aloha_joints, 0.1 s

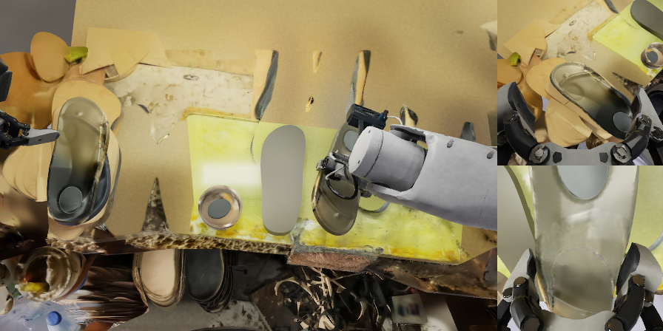R joints 26 -51 -51 -103 77 47 7, 463 -213 64, 30 1 -95, -33 -94 -11, 98. L joints 8 -10 0 -94 5 -36 -25, 503 323 251, 55 -62 -56, -74 -67 0, 121. Camera 144 29 868, 39 -6 -92, -2 -100 6
[0.135, -0.166, -0.007, -1.635, 0.093, -0.636, -0.438, 0.96, 0.461, -0.894, -0.890, -1.803, 1.336, 0.818, 0.130, 0.78]

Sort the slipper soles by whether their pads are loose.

[0.135, -0.166, -0.007, -1.635, 0.093, -0.636, -0.438, 0.97, 0.456, -0.893, -0.872, -1.805, 1.384, 0.823, 0.105, 0.48]
